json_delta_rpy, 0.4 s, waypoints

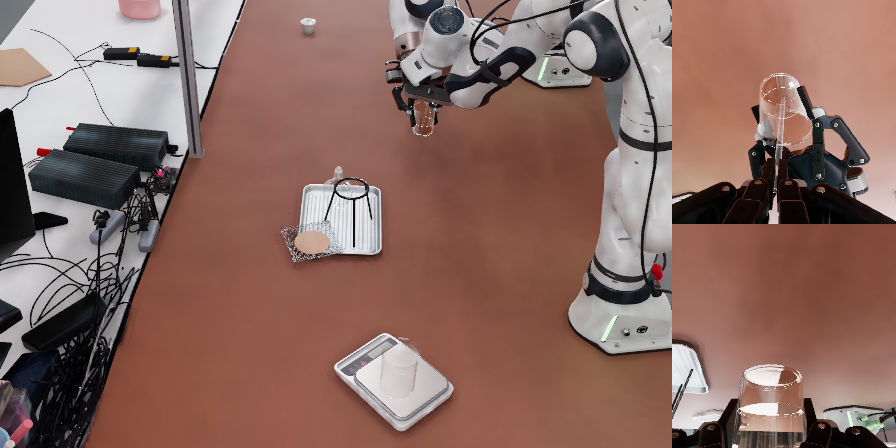R 384 -11 136, -20 74 -64, -96 -27 0, 53. L 376 4 234, 0 -57 -82, 98 -16 11, 6. Camera 506 1747 1258, 4 -76 -64, -100 -7 2

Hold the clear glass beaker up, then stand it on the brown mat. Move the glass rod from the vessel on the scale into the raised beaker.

{"right": {"position": {"x": 0.2, "y": -0.2, "z": 0.0}, "rotation": {"roll": 0.1, "pitch": 0.0, "yaw": 0.0}, "grip": 0.14}, "left": {"position": {"x": 1.5, "y": -0.4, "z": 0.9}, "rotation": {"roll": -0.2, "pitch": 0.4, "yaw": 0.1}, "grip": 0.50}}
